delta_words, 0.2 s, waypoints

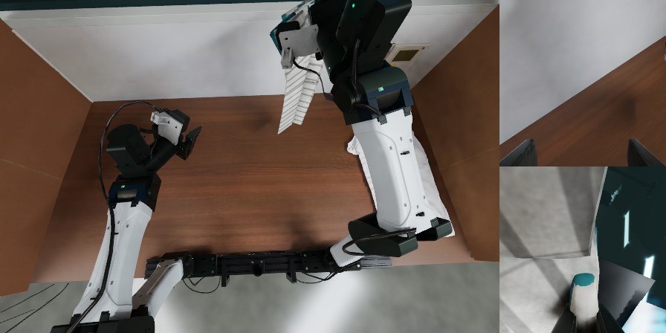R 142 251 446, -7 7 100, -38 -92 3, 11. L -167 473 314, 47 26 84, 83 19 -52, 50. Camera 804, 0 93 37, 100 1 0

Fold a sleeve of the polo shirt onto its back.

R right 6 up 12 away 3 tipaway 2 cw 1 close 11 L right 4 down 11 away 1 tipnear 1 close 1
